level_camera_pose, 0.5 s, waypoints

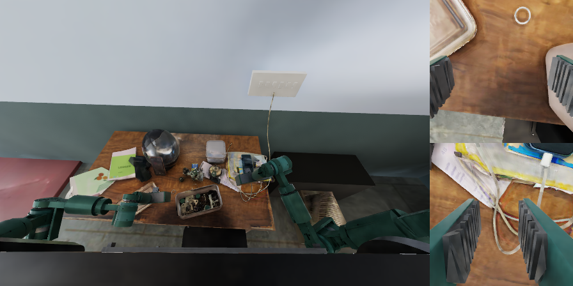R 175 747 311, -5 96 26, 98 0 21, 28. L -293 785 223, -1 97 25, 99 -2 10, 72. Base. Camera 904, 0 79 61, 100 0 0
R544687328495596526598500521028 L427696306499597525599498510072 B500500500

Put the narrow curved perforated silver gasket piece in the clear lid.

R544687328495596526598500521027 L462695309508597524598497481073
